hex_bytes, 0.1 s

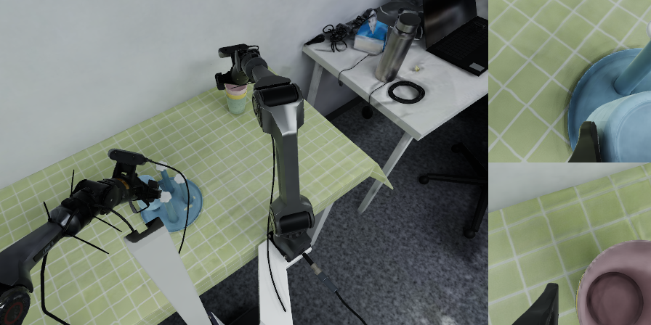R -22 749 857, -14 84 53, 96 -1 28, 99. L -260 740 448, 14 80 59, 97 1 -23, 60. Camera 878, 0 82 58, 100 0 0

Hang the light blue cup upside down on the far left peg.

7FD80080680080080001E800800800800800800882
